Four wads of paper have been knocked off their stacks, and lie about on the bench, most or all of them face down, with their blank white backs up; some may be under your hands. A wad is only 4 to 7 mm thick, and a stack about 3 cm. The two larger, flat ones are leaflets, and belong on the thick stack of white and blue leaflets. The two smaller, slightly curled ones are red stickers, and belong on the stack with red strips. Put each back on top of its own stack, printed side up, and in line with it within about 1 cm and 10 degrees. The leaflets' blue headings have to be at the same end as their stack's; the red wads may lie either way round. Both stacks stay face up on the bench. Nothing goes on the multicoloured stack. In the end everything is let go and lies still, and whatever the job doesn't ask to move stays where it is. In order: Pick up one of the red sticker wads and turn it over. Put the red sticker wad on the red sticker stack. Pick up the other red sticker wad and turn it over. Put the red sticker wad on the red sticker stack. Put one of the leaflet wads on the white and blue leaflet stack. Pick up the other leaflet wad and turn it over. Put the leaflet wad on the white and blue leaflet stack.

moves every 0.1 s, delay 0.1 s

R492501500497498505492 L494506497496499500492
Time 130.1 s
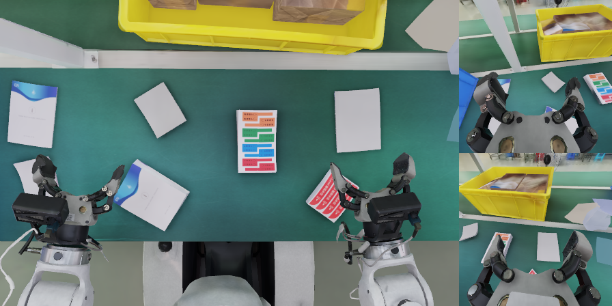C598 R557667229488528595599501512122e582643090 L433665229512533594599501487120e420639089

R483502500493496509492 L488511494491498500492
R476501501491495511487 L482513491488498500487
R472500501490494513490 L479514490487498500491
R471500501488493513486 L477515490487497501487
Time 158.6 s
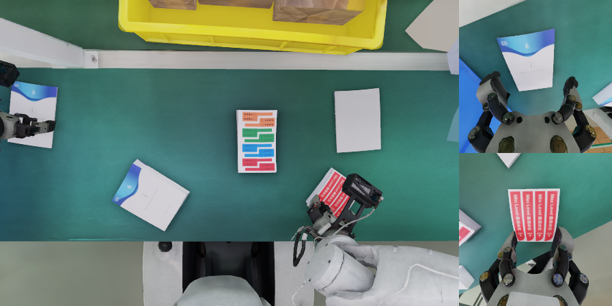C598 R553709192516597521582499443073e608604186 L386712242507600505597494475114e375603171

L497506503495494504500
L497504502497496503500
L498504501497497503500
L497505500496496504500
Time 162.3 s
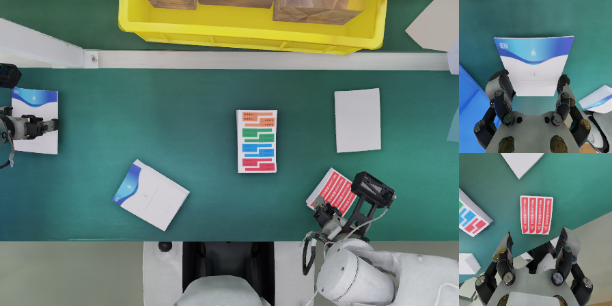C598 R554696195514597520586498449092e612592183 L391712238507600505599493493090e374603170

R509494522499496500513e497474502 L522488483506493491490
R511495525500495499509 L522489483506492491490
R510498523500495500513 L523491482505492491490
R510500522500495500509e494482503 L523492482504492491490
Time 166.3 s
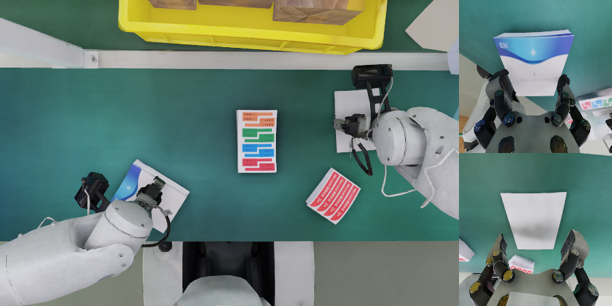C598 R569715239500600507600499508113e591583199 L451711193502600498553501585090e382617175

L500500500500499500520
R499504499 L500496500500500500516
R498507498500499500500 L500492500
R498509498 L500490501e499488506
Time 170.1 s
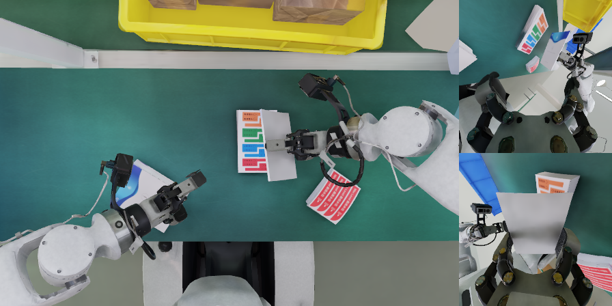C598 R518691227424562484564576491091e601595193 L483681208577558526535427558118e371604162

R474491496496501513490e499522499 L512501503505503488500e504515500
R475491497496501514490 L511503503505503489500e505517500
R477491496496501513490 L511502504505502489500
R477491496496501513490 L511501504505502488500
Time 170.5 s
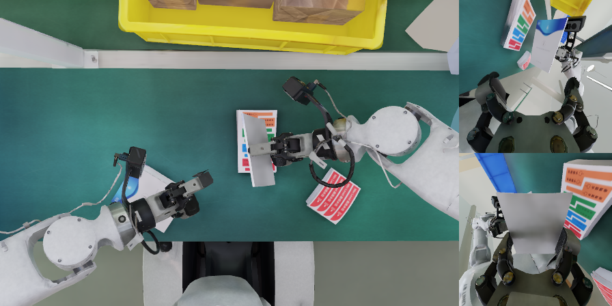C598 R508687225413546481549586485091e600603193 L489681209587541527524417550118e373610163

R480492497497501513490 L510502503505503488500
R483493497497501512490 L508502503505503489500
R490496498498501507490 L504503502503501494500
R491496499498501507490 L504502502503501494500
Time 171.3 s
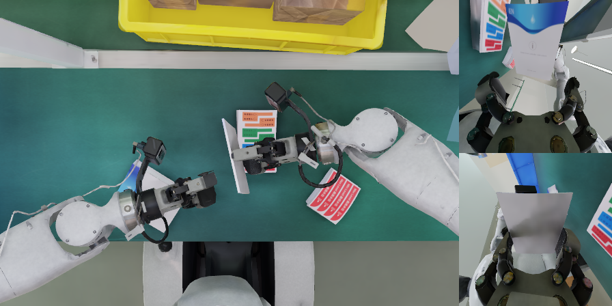C598 R498683222404518479523594476091e596615193 L495680211596514525504407538118e378619166

R493496500497501509490 L504502502504502492500
R493497499497501508490 L504502502503501493500
R493496500498501508490 L504501502503501493500
R496497500499500505490 L503502501501501496500
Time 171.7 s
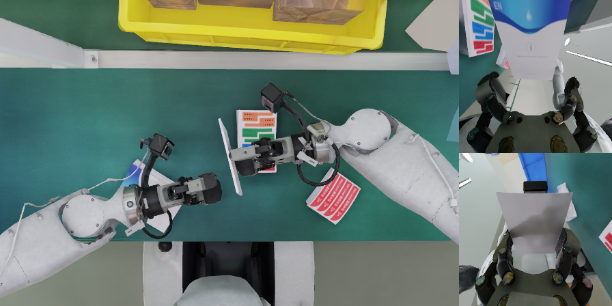C598 R495681222402506480511595472091e593621192 L497679212598501522494405532118e382623168

R498499501 L501502502
R499498502
R499497501
R499498501
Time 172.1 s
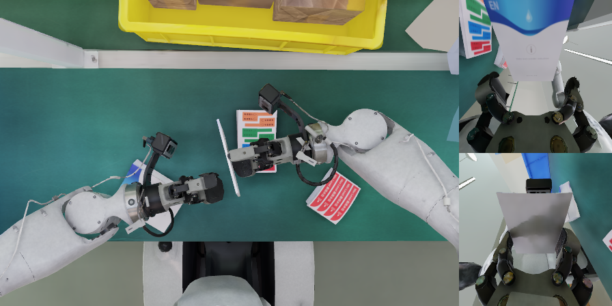C598 R495681221402503480509595471091e592623192 L497680212598499521492405532118e383625168

R500498502
R500498502
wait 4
L508501501
L516502502
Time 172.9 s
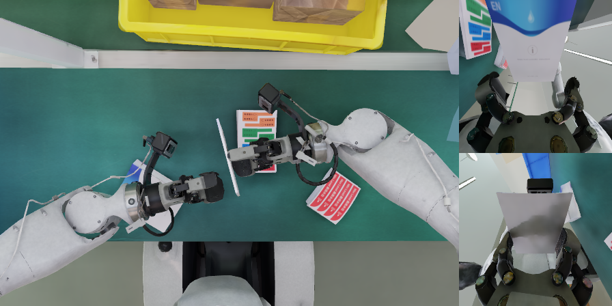C598 R494681222402503480509595471091e592622192 L498680212598499522492405532118e383625168

L517501502
L513500503
L507500502500499500490
L502499502500499500490
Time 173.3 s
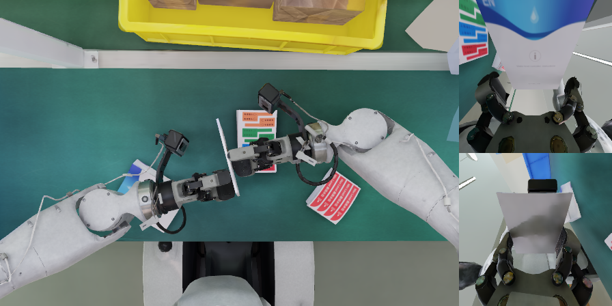C598 R494681222402503480509595471091e592622192 L503681213598499522492406532116e386628170

L501499500500500500460
L501499499500500500462
L501499499501500500475
L500500499500500500478
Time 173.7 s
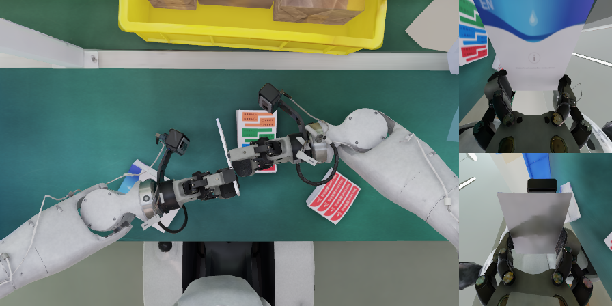C598 R495681222402503480509595471091e592622192 L503680214597499523492406532094e386628170

R500500500500500500520 L500500499500501500478
R500500500500500500520 L500500499500501500478
R505500500500500500516 L492501498499499502490
R510501501 L484501496498499504490
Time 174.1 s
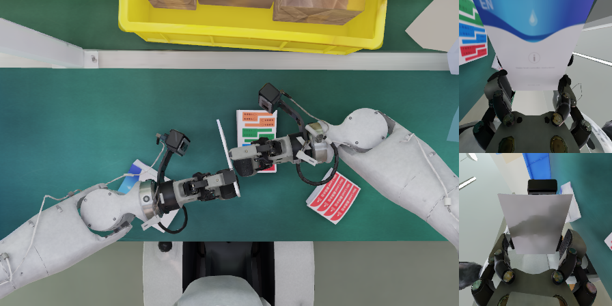C598 R495681222402503480509595471106e592622192 L504680213598499522492406532094e386628170

R514501501 L476503493495498511490
R515501500 L474504492493496516490
R515501498 L474503489493496517490
R513501497 L475504488492497517490
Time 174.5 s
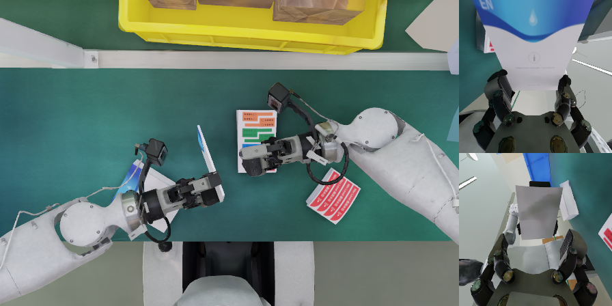C598 R499681222402503480508595471109e594622191 L495683211595516526505408539094e379620166

R512501497 L475505488492497517490e482478481
R512502497 L476505489492496516490e485481481
R511502497 L477506489492495516490
R510502497 L477508488492496517490
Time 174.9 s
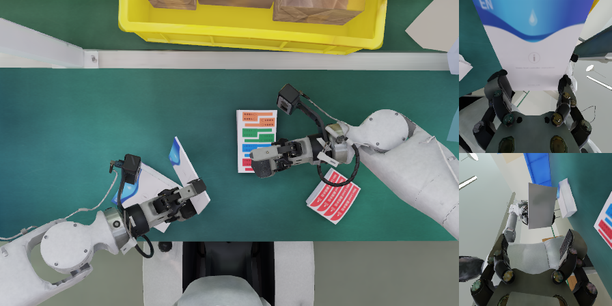C598 R504680221402502480508595471109e597621189 L484687205586543526525418552094e371611159

R509501497 L478509488493497517490
R508501498e506502494 L479510489493496516490
R507502498e505502494 L480512488492496516490
R505501499 L480514488492496517490
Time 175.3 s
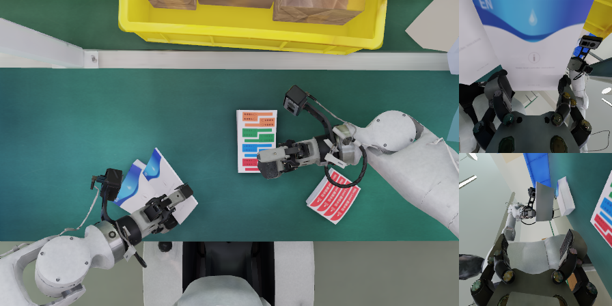C598 R507680221402503480508596472109e599621188 L473692198568569524542436565094e369605156

R504502499 L483515489492496517490
R502501499 L486515490492497516490
L489514492492497516490
L490514494493497517490
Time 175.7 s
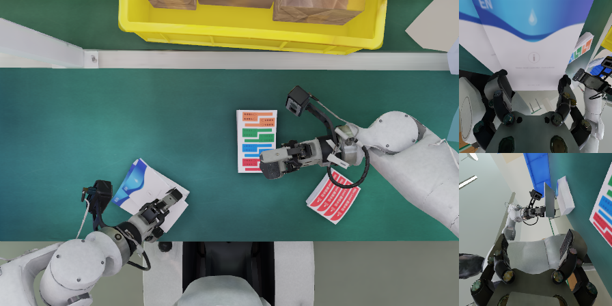C598 R508681220402503480508595471109e599621187 L464700193547587516551458575093e370607158

L494514495493497516490e515523517
L495514497493497516490e518524518
L499508499495498509490
L500507500496498508490
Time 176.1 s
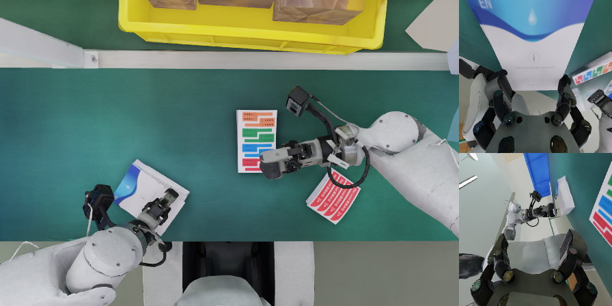C598 R508681220402503480508595471109e599621187 L460705190525597507555480581093e376615166

L496509500495497512490
L500508501496498510490
L501507503497498507490
L499507501497498507490e514502517
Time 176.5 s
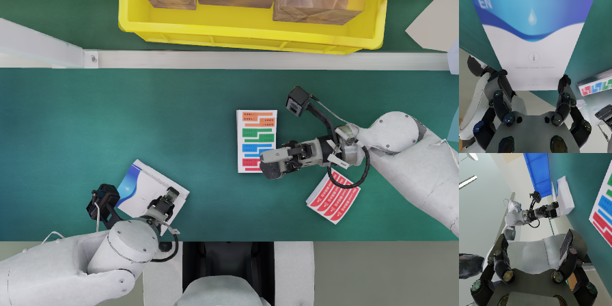C598 R508681220402503480509595471109e599621187 L459708189511599501554493584093e382619172

L499507501497499507490e514500518
L499506502498500504490
L500507502
L499505500
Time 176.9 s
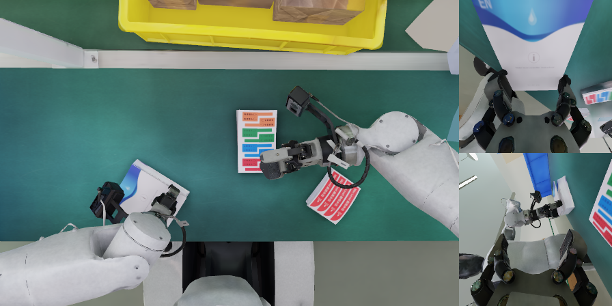C598 R508681220402503480509595471109e599621187 L459710189504600498553500585093e386620177

L500502499
hold
hold
L500501500500500500520
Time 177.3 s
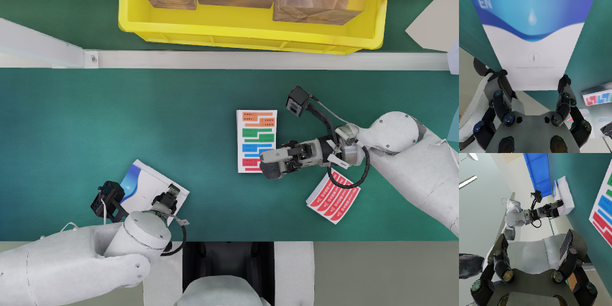C598 R508681220402503480509595471109e599621187 L459711189504600498553500585093e386621177

L500501500500500500520
L500494499500499500516
L500486498
L503475498e498484509
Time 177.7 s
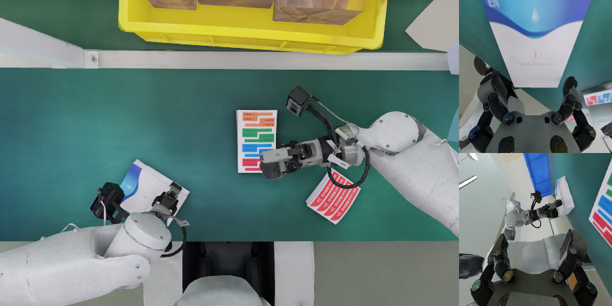C598 R508681220402503480509595471109e599621187 L459710188503600497553501585112e386620177

L504469497e499481512
L504471497
L504474496
L503480497
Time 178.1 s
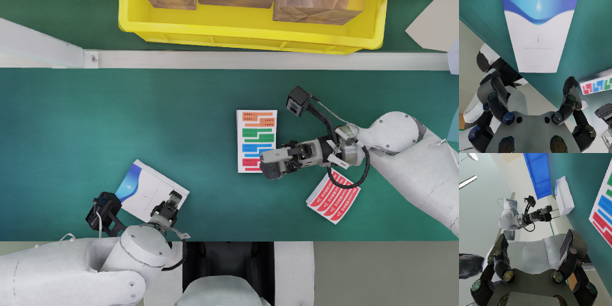C598 R508681220402503480509595471109e599621187 L460699186503600497552501585112e385614180

L503484500e502485510
L501491501e502487509
L500496502
hold
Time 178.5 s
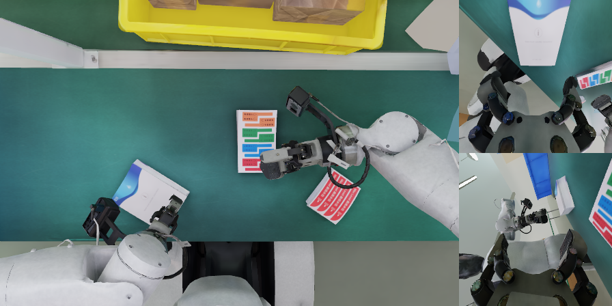C598 R508681220402503480509595471109e599621187 L461694185503600498552500585112e386610183

hold
hold
hold
hold
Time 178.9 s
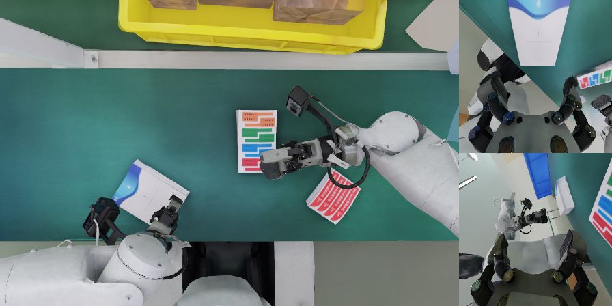C598 R508681220402503480509595471109e599621187 L461694185503600498553500585112e386610183

hold
hold
hold
hold
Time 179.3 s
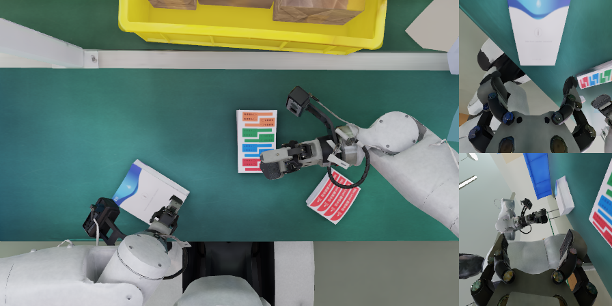C598 R508681220402503480509595471109e599621187 L461694185504600498553500585112e386610183

hold
hold
hold
hold
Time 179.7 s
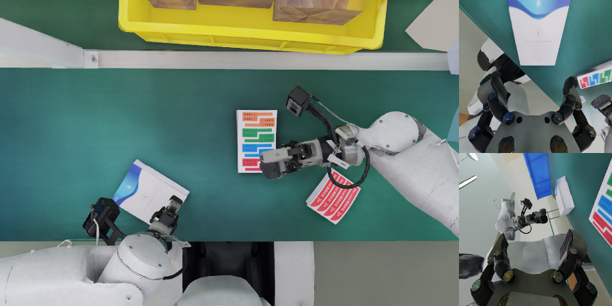C598 R508681220402503480509595471109e599621187 L461694185504600498553500585112e386610183

done
